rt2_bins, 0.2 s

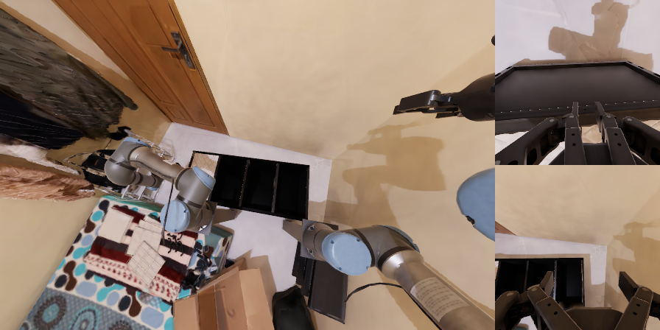R 374 -362 1275, 49 1 -87, -1 -100 -1, 88. L 318 813 349, 10 -20 -98, 99 0 10, 25. Camera 71 -20 1598, 31 15 -94, 18 -98 -10

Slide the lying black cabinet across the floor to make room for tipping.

0 128 128 128 128 128 128 0 125 130 120 119 128 127 225
